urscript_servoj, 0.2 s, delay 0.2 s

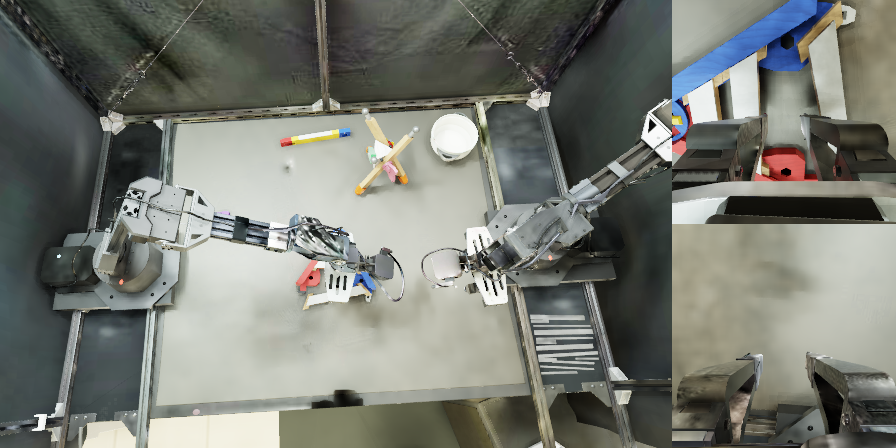R joints 29 -29 51 -6 60 28, -94 -275 126, -2 17 -99, 100 9 0, 33. L joints -7 33 -7 0 65 2, -52 -4 32, -1 0 -100, -99 11 1, 24. Camera -283 1 1022, 34 -1 -94, -5 -100 -1
servoj([0.5132, -0.5021, 0.8818, -0.1054, 1.0513, 0.4861]) # right
rq_move(124) # right
servoj([-0.1268, 0.5714, -0.1137, 0.0084, 1.1370, 0.0272]) # left
rq_move(161) # left

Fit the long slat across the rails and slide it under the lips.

rq_move(122) # right
servoj([-0.2029, 0.5226, -0.0791, 0.0545, 1.1173, -0.2223]) # left
rq_move(116) # left
